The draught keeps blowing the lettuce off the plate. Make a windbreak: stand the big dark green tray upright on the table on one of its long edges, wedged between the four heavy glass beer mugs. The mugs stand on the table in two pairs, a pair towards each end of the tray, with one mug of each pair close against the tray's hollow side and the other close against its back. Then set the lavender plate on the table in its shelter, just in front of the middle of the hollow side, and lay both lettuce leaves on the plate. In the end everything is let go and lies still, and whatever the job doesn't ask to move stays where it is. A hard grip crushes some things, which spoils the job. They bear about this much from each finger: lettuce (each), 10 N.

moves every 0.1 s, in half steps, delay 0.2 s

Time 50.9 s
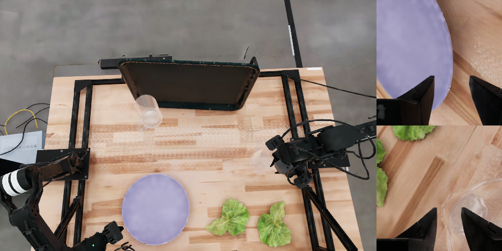C572 R569719279465591478448500585015 L433733227548582532429558459033

R500502500500502500493
R500502500500500500493
hold
hold
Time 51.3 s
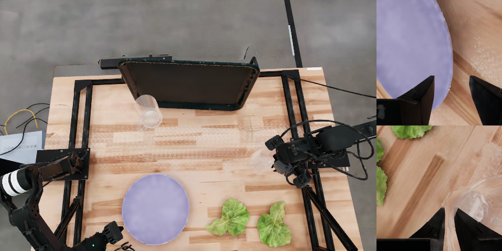C572 R569720279465591479448500585008 L433733227548582532429558459033

hold
hold
R496478504 L506516504502498498500
R491456510500502498493 L512532509
R471456527500530492493 L517540513
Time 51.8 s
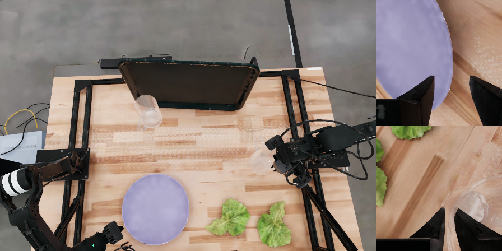C572 R569719279466591479448500586008 L433733227548581532430558459033

R456472542501556484494 L519536513
R445488555501572482494 L519534513
R439492561503572486494 L519532515
R439498561503572490494 L512520509502500498466
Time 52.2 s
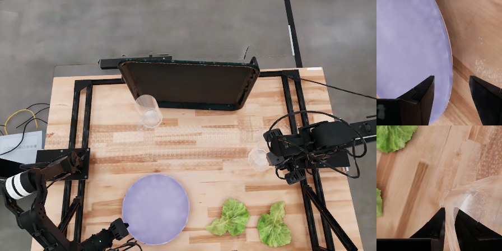C572 R565714283469594485465503593007 L436740229548581533430558458033

R437496561504574492494 L504510504502500498466
R437496561504572494494 L500502500500500500479
R437496561506572496494 L500502500500500502494
R439496563508574500494 L498502502502500500494
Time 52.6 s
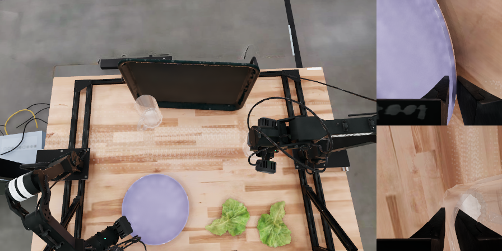C572 R552714296476597504521501598007 L438744231549580534431559459006

R439496563510572505494 L498502500500500500494
R439496563510574509494
R437496561511572511494
R439496561513572513494
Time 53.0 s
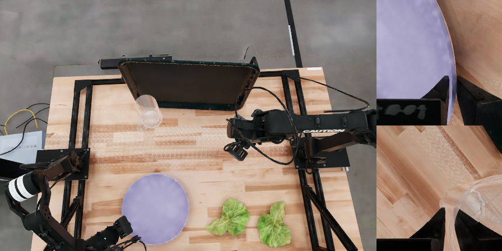C572 R539714309483596521566496575007 L438744231549580534431560459007

R439494563513572515494
R457504556509550511494
R473514549508528508494
R490520542504508502494
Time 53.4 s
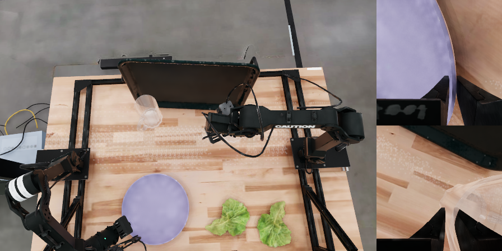C572 R527715321490593536593496535007 L438744231549580534431559459007

R494518540
R498510536
R498504532
R498500530
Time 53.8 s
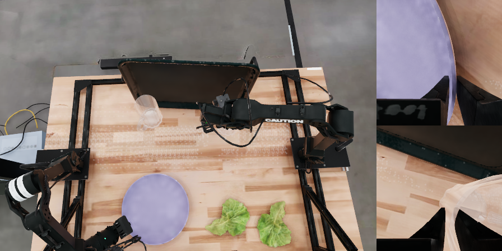C572 R525719329492592539596497528007 L438744231549580534431559459007

R498498532
R498500530
R496498530
R499500524
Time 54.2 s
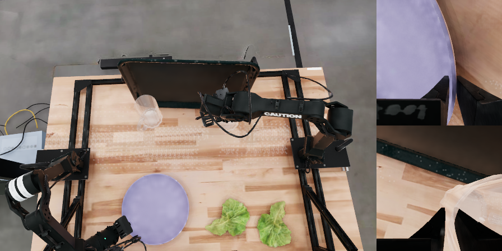C572 R525719335491592538596497529008 L438744231549580534431559459007

R499502520
R499502510
R500500506
hold
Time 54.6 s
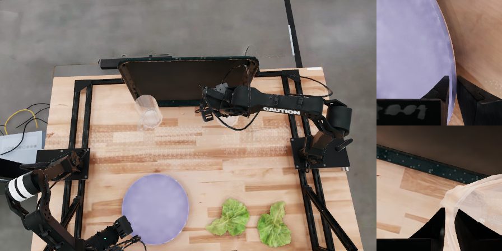C572 R525720339491592538596498529008 L438744231549580534431559459007

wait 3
R500500502500500500528 L504474504
R500502502500502500528 L507450510
R505474490502502500522 L532452536500490500494
R507446472500500500505 L553466559498480500494
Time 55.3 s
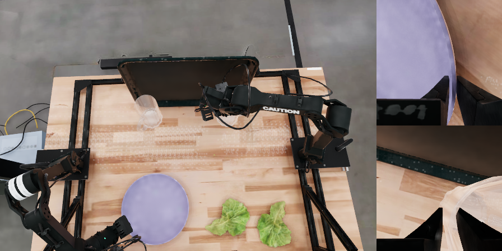C572 R525720340491592539596497528021 L438742231548581533430558458007

R514432453498496500540 L568484578498472500494
R525434439498494498540 L572494584498472502494
R543470412497460484534 L574500586498472502494
R556504393496428468515 L574500586498472500494
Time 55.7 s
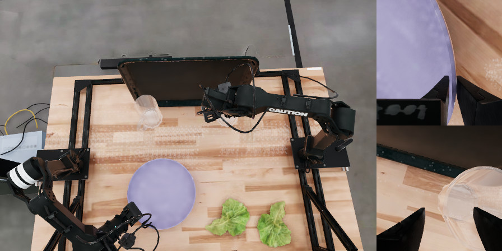C572 R526711336492592539596496529045 L446736242543582539435558450007

R564538381494412462506 L574500586500472498494
R566548379492414464500 L574500588500470498494
R570552379492416468500 L576500588500470498494
R568550379492414470500 L576498586502472498494
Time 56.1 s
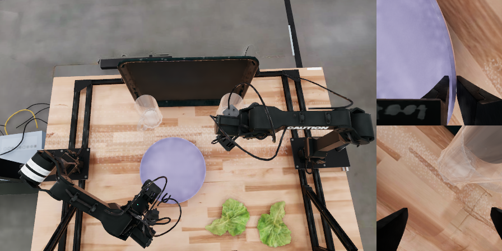C572 R538711313493594532569481570079 L462737261532583546447556436007

R570552379491412472500 L574498586504472498494
R568550379489412475500 L574498586504472498494
R568552381489412477500 L558506571502476498494
R568550381489412479500 L545512552502482496494
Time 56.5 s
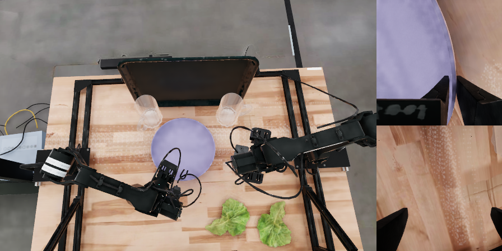C572 R552720289496597523514478597079 L476738278522582553461557428007

R568550381489410481500 L525522525502492498494
R570550379487410483500 L513530513
R570550381487412485500 L504518502
R568548383487412487500 L502504502
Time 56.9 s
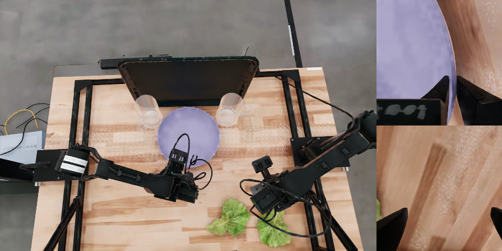C572 R565730266498599514452487587079 L484742288517581555469558424007

R555538407488430491500 L502496500
R544528428490446493500 L502496500
R522514463494474498500
R511504487498490498500 L502496500
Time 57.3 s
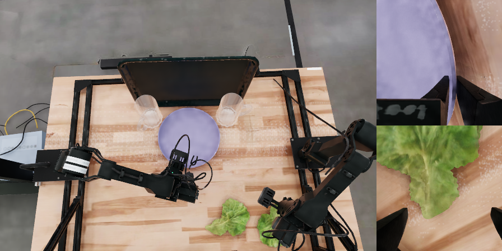C572 R577739246500600504413498550079 L484744288517581556469558425007

hold
hold
hold
hold
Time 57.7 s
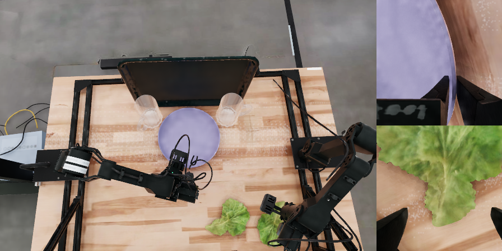C572 R579740243501600503410499543079 L484744288517581556469558425007

R498516502498498500500
R492534504500494500500
R494540504
R498538502
R502524502500500498495
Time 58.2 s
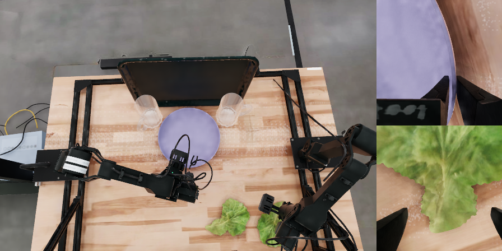C572 R578744243501600503409500541079 L484744288517581556469558425007

R500510500500500500495
R500502500500500500495
R500500500500500500495
R500500500500500500495
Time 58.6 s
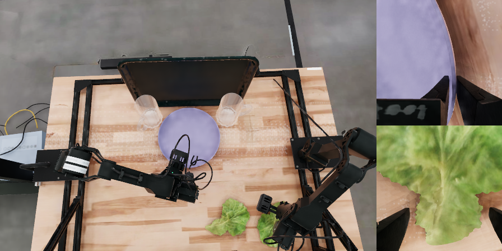C572 R578748244501600502409500541075 L484744288517581556469558425007

R500500500500500500495
R500500500500500500495
R500500500500500500495
R500500500500500500495
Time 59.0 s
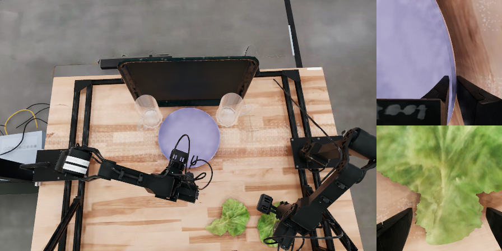C572 R578748244501600503409500541069 L484744288517581556469558425007

R500500500500500500495
R500500500500500500495
R500500500500500500495
R500500500500500500495
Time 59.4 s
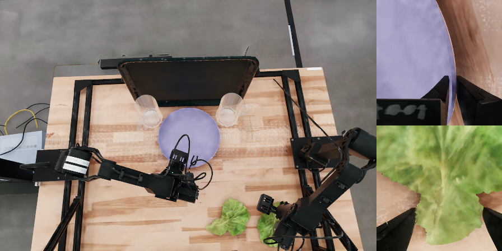C572 R578748244501600503409500541063 L484743288517581556469558425007

R500500500500500500495
hold
hold
hold
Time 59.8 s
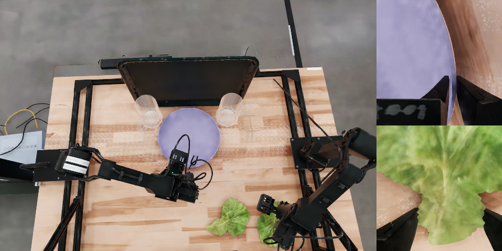C572 R578748244501600503409500541058 L484743288517581556469558425007

hold
R498474502 L500502500500500500520
R498448504 L500504500500500500520
R485432515500504500500 L491484487500500500516
R472432529500508500500 L481464475
R447442555498516500500 L453450476
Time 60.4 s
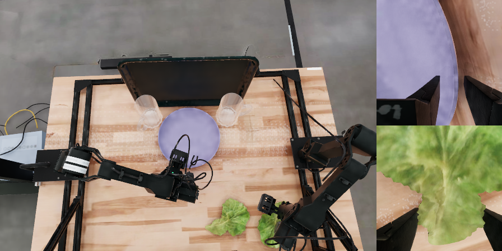C572 R577742244501600503409500541057 L484743288518581556470559425024

R430454576500522500500 L425450482500502500500
R417464588500526500500 L400456493500504500500
R417470588500526502500 L388460500
R415480590500526502500 L382464504500504502500
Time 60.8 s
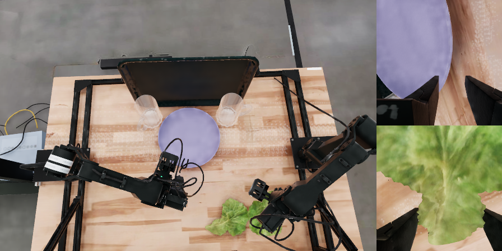C572 R568732254502600502414500550057 L476734284518581556469559425025

R417490592500526500500 L382460504500504500500
R415502592500526500500 L384462504500506500500
R415510592500526500500 L386464502
R415518590500526500500 L410472503
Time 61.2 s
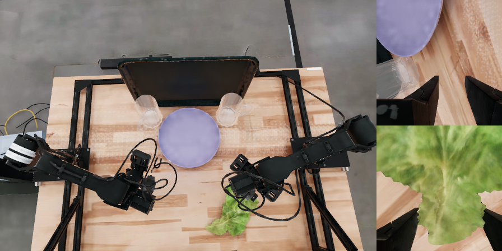C572 R549728274502600501426500567057 L451724284521581555467559426025

R415522590500526500500 L434478503500502500500
R415520590500526500500 L466490502
R415518592500526500500 L486498499
R415512592500526500500
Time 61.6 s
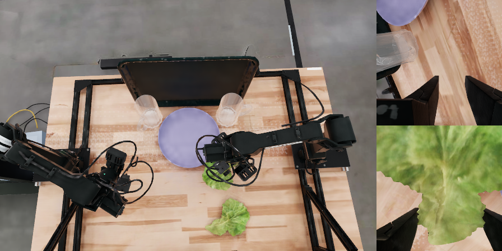C572 R532732292502600501440501580057 L435718284522580555466560427025

R415508592498526500500
R413500592498526502500
R415496592500526500500
R426500580500526500500
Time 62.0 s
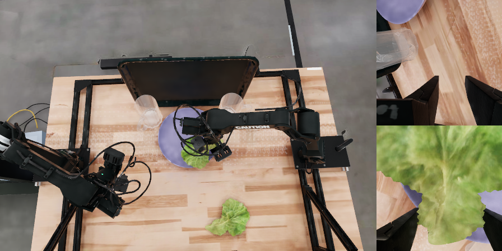C572 R515735310502600500455501589057 L434718284522580555465560428025

R436508567500524500500
R462522540500514500500
R479528525
R489534509
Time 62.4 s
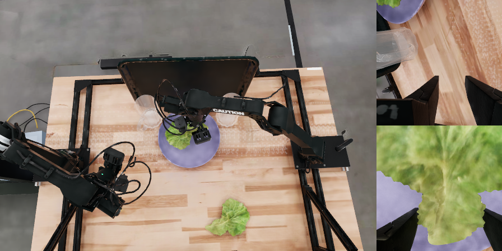C572 R502737325503600499471502596057 L434718284522580555465559427025

R494538506
R498524502
R500508500
hold
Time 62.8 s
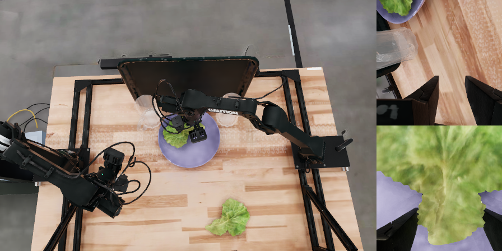C572 R500744327503600499472502596057 L434718284522580555465559427025

hold
hold
R500500500500500500515
R500500500500500500515
R502474494500500500511
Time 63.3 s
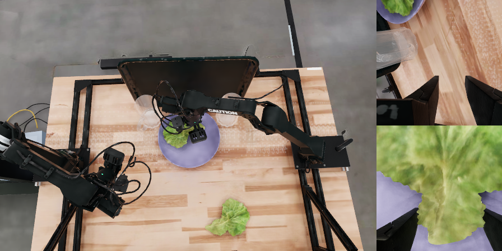C572 R500744327503600499472502596059 L434718284522580555465559427025

R505448488
R513448447500498500509
R525464407500498500508
R530484377500496500505
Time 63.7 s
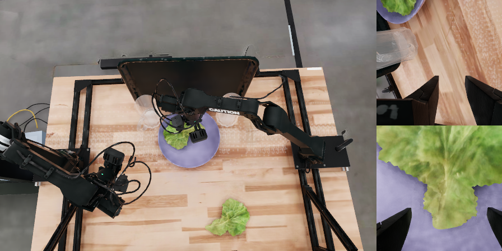C572 R500738325503600499471501596073 L434718284522580555465559427025

R533494372
R533498370500496500500
R533500370
R535504370500496500500
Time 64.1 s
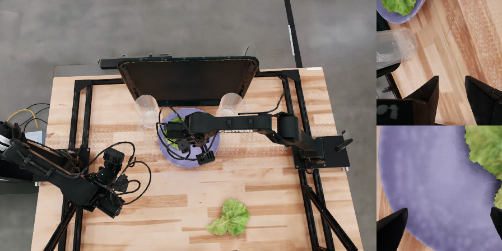C572 R506734301503600500469501595079 L434718284522580555465559427025

R535506370500494500500
R533510372
R533512372500496500500
R535514372
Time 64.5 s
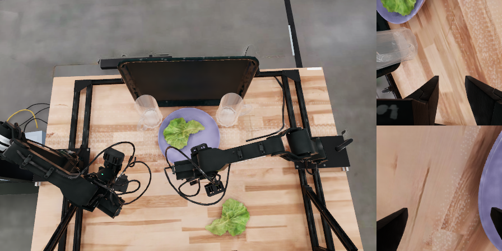C572 R513735275503600501466500594079 L434718284522580555465559427025

R535518370500496500500
R533518374
R530518375500496500500
R525516401
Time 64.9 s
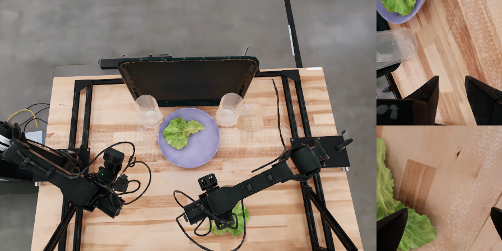C572 R519737249503600502463499593079 L434718284522580555465559427025

R520512425
R508508464
R503502486
hold
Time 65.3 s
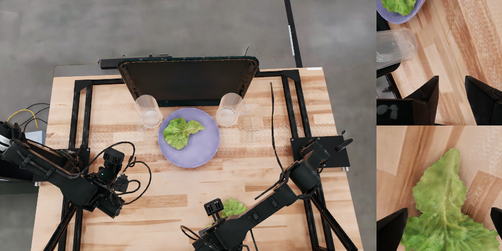C572 R524740232503600502461499592079 L434718284522580555465559427025

hold
hold
hold
R498516496500496500500
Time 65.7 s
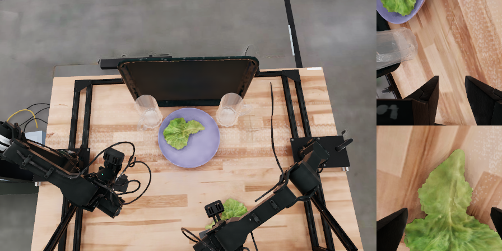C572 R524741230503600503462499593079 L434718284522580555465559427025

R496534494500492500500
R498540494
R498538496
R500524500500500500495
R500510502500500500495
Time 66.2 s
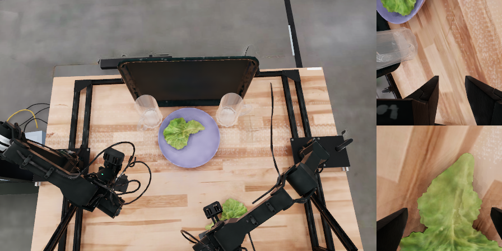C572 R524747230503600503458499591079 L434718284522580555465559427025

R500502500500500500495
R500500502500502500495
R500498500500500500495
R500500500500500500495
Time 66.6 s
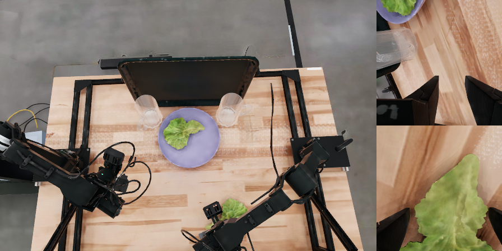C572 R524749230503600503458499591074 L434718284522580555465559427025

R500498500500500500495
R500500500500500500495
R500500500500500500495
R502502500500500500495
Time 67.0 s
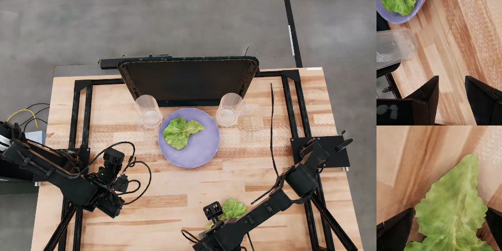C572 R524749230503600503458499591067 L434718284522580555465559427025

R500500500500500500495
R498500500500500500495
R500500500500500500495
R500500500500500500495
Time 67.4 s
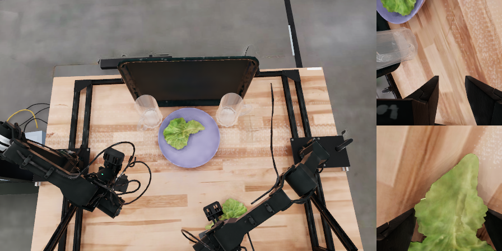C572 R524749230503600503458499591061 L434718284522580555465559427025

hold
hold
hold
hold
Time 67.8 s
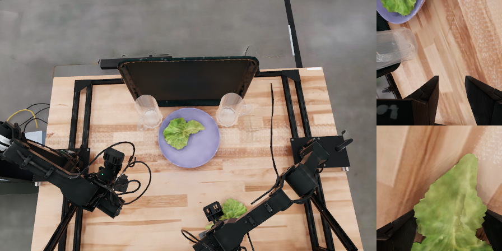C572 R524749230503600503458499591057 L434718284522580555465559427025

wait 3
R498472502
R498444506
R488434529498496500500
R481438553498492500500
R465458586500486502500
R458476608500482500500
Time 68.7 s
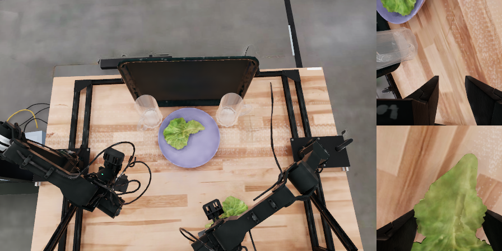C572 R522739233503600503457499590057 L434718284522580555465559427025

R456488622500480500500
R454490622500480500500
R456490622500480500500
R454488622500478500500
